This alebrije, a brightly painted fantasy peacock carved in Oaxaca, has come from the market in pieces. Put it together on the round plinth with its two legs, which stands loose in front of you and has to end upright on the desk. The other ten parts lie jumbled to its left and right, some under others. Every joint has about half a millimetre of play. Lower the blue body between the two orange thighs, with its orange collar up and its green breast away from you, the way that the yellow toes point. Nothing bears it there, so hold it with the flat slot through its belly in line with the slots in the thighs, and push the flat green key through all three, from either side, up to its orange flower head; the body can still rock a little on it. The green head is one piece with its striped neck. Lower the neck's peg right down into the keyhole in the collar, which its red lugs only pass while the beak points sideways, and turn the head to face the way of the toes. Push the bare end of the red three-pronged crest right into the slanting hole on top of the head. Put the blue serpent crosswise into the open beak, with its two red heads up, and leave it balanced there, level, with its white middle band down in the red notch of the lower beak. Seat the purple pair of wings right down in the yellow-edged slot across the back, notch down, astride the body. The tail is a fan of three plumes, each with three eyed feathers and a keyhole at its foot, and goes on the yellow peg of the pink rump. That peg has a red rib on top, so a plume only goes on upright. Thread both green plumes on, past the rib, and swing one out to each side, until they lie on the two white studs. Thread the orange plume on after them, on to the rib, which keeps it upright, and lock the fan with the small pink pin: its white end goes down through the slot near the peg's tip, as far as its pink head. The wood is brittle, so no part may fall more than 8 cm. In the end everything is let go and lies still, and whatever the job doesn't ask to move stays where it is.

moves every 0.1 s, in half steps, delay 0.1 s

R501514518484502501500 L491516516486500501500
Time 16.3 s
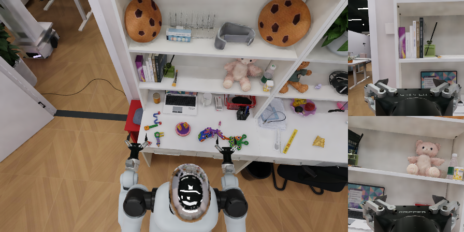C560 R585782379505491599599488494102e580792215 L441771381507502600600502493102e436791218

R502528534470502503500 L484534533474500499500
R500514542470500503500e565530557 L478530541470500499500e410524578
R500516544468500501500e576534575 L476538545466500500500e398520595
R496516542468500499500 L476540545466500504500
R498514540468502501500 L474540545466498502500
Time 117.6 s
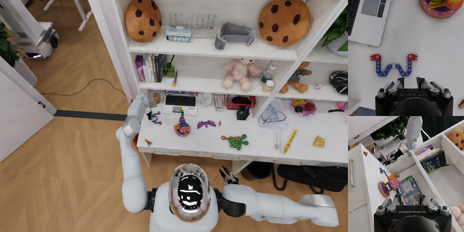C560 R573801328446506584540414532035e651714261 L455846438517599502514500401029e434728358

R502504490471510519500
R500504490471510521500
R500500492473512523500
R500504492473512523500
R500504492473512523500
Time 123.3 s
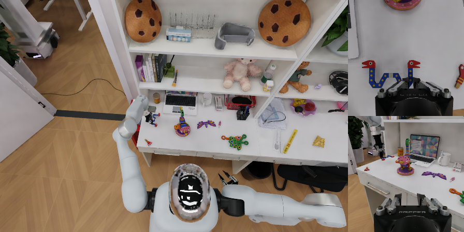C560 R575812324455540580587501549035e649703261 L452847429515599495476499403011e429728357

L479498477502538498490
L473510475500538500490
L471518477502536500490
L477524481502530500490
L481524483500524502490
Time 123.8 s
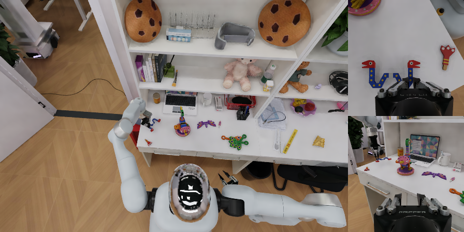C560 R575812324455540580587501549035e649703261 L445850422514599490445500416011e424726355

L486518491502520500490
L490512496502516500490e486514495
L492510500502508502490
L500508506
L500506508
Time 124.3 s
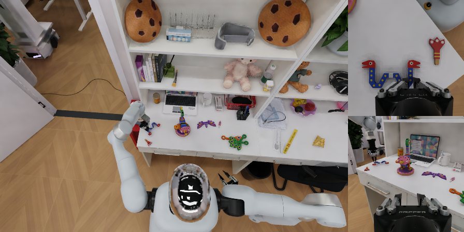C560 R575812324455540580587501549035e649703261 L442856418512599488435499424011e423729355

L498508508502502500490
L498508510
L499506512
L499500512
L498498510e492508496
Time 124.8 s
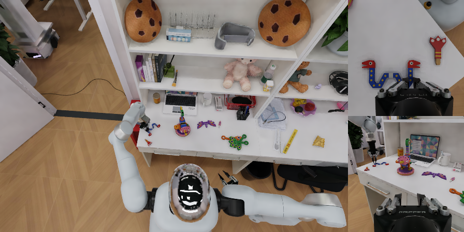C560 R575812324455540580587501549035e649703261 L442859417513598488434499425010e423731355

L498496508
L500496508
L498496508
L498496508
L498496506
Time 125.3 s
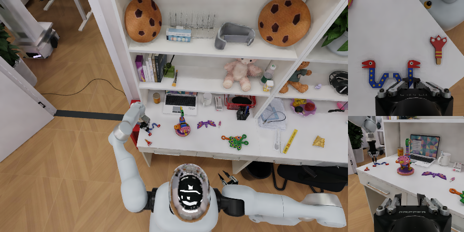C560 R575812324455540580587501549035e649703261 L442859418512599488434499425010e423732354

L498498504
hold
hold
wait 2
L500498500500502500518
L500498500500502500518
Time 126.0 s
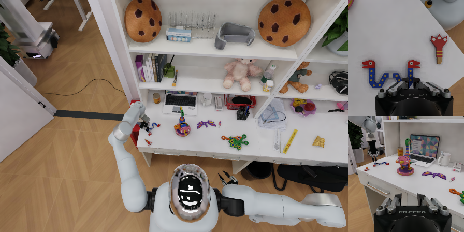C560 R575812324455540580587501549035e649703261 L442859418512599489434500425011e422732354

L500500500500500500515
L500500502500500500505
hold
hold
L504500498
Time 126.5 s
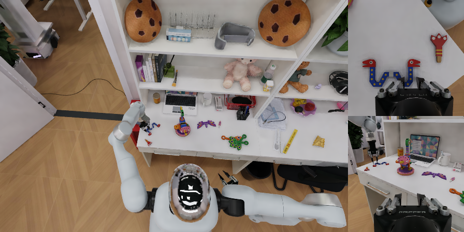C560 R575812324455540580587501549035e648702261 L442859419512599489434500425027e422732354

R491494520490494508500 L500484500
R484488541481486517500 L498470502
R475476559483482517500 L502454510506500504500
R473478567483482517500 L508452508508500508500
R478482551489486513500e499504482 L514466501506502506500
R482490553492490508500e505522484 L514482501508502510500
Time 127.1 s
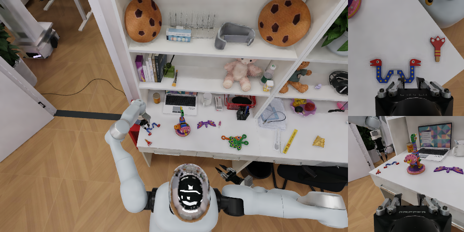C560 R571810335440545566579522557035e647698261 L443850420509599492434500425027e420724354

R477494563488490511500 L514488503513500517500e496476496
R469490572489488515500 L526486505513502517500e502476498
R482490549494492508500 L524492499506502508500
R484494549496494506500 L518494503508502510500
R477500559490492508500 L514492509515500515500
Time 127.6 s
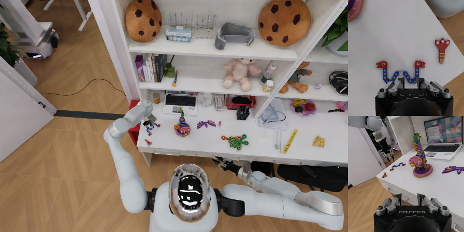C560 R566809349431546556572535559035e649706260 L446847422497600502434499425027e421719353

R471498571492492510500 L528490507515502515500
R482496551496496506500 L518496501508502510500
R484498549496494506500 L514496503508502510500
R479502559492492508500 L510492510513500515500
R475502575492494508500 L524492507515502517500
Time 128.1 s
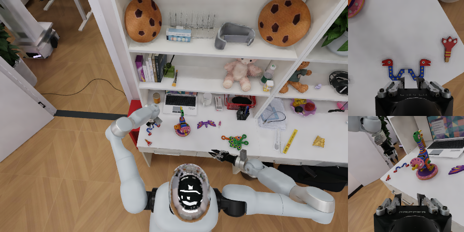C560 R560810362425545548566545560035e652720266 L450845424485598513434500425027e425715355

R484500551496496506500 L516496503511502512500
R486500551498496506500 L514498503508502510500
R483508561492494506500 L513492511513500515500
R477504575492494508500 L524492509515502517500
R486502553498498506500 L514496503508502510500
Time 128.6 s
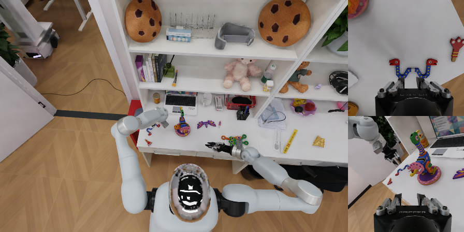C560 R556812377420544540559553560035e653737276 L455844426472593524434500425027e433713357

R486504551498498504500 L510498504508500510500e514510505
R481510559492496506500 L511494512515498515500e524516509
R477506575494494508500e475578557 L528500505513502515500
R488504551496496504500e482552535 L516500503508502510500
R490504549496500504500 L510500506511500512500
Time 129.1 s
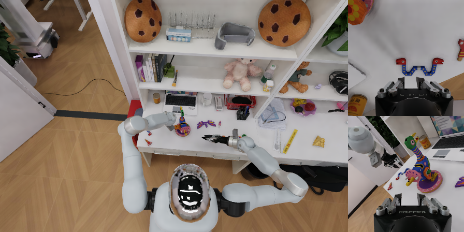C560 R551814391416542535554559560035e649751288 L460843428462586533434500425027e440715359

R486508549494496504500 L508500510513500515500
R482504551496496506500 L518504505511502514500e528530507
R488506545496498504500 L506500510509500512500e514530505
R493506524 L504502504504498506500
R493502520 L502504508
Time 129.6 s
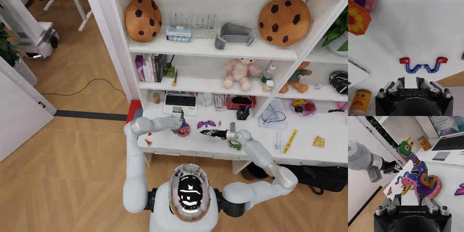C560 R549816401414540531551564558035e644759297 L462843429453579541434499425027e447720360

R493504518498498502500 L498508508504500502500
R491504518e491496528 L498510506e490526500
R493504518498498502500e493492526 L498508504e486528501
R493504514 L496508502502498502500
R493504514498500502500 L498506506
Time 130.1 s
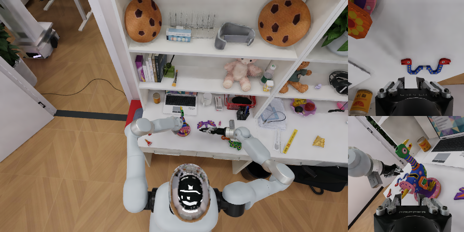C560 R548816406413539530549565558035e642760303 L462845430452577542434500425027e446724361

R493504512 L498508504
R492502510498498502500 L496504504e486524499
R494500504e497490516 L498502504e486520499
Re500488510 L498504500
hold
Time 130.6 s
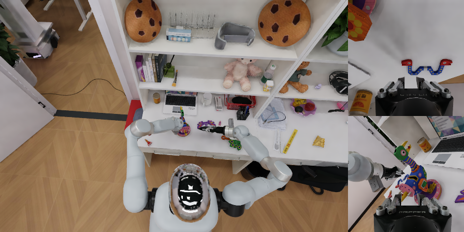C560 R546817408412538529547567558035e641760306 L462847431452576543434500425027e445728361

hold
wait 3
L494518504
L490536508
L486542507
L488534509e492544496
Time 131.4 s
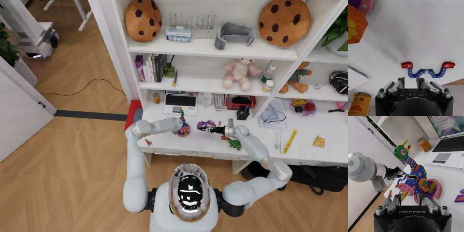C560 R546817408412538528547566558035e641759306 L461851432452577542434500425027e445731360

L490524508e488542495
L492522504
L492514506
L492512508
L496506504e492522496
